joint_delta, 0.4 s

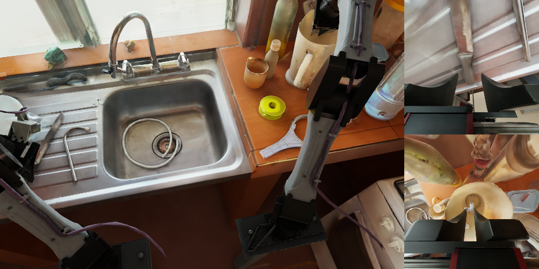R joints -26 128 142 -66 -5 -7, 477 -454 396, 59 -18 -79, -29 -96 0, 19. L joints 38 119 85 -56 7 64, 285 465 181, 8 -9 -99, -44 -90 5, 61. Camera -116 13 907, 51 -11 -85, -20 -98 0

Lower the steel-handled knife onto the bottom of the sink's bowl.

R496511493523489489487 L501490488532516480500
